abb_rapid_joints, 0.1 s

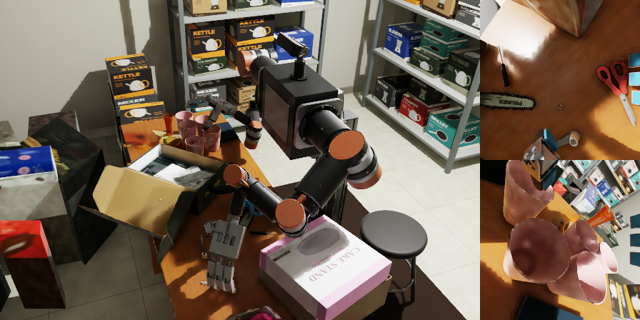R joints 92 -79 18 96 -97 -128 -71, 280 -470 174, 54 1 -84, -2 100 0, 141, tips -101 -34 149, -164 -200 127, -135 -219 125, -105 -237 123. L joints -147 -71 -27 94 -11 -116 88, 439 340 83, -41 -46 -79, 7 84 -53, 143, tips -104 36 147, -157 204 127, -125 218 128, -94 234 127. Camera 786 1472 1305, -28 -78 -56, -94 34 0
T_ROB_R: MoveAbsJ [92.2,-78.9,18.4,96.2,-96.7,-128.4,-71.5], vmax, fine, tool0;
T_ROB_R: g_MoveTo 141.5;
T_ROB_R: Set_thumb [-101.4,-33.9,149.4];
T_ROB_R: Set_index [-163.9,-200.5,126.9];
T_ROB_R: Set_middle [-134.7,-218.8,124.9];
T_ROB_R: Set_ring [-105.2,-236.7,122.7];
T_ROB_L: MoveAbsJ [-146.5,-70.9,-27.5,93.7,-10.7,-115.6,88.4], vmax, fine, tool0;
T_ROB_L: g_MoveTo 143.0;
T_ROB_L: Set_thumb [-104.3,35.7,147.1];
T_ROB_L: Set_index [-156.7,204.4,127.4];
T_ROB_L: Set_middle [-124.8,218.3,128.3];
T_ROB_L: Set_ring [-94.3,234.1,127.1];

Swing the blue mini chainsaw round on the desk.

T_ROB_R: Set_thumb [-101.6,-33.8,149.4];
T_ROB_R: Set_middle [-134.8,-219.0,124.8];
T_ROB_L: MoveAbsJ [-146.0,-74.5,-26.8,94.4,-9.7,-119.1,86.2], vmax, fine, tool0;
T_ROB_L: g_MoveTo 144.5;
T_ROB_L: Set_thumb [-104.4,35.6,147.1];
T_ROB_L: Set_index [-156.3,203.7,127.9];
T_ROB_L: Set_middle [-124.6,218.0,128.5];
T_ROB_L: Set_ring [-93.8,233.2,127.6];
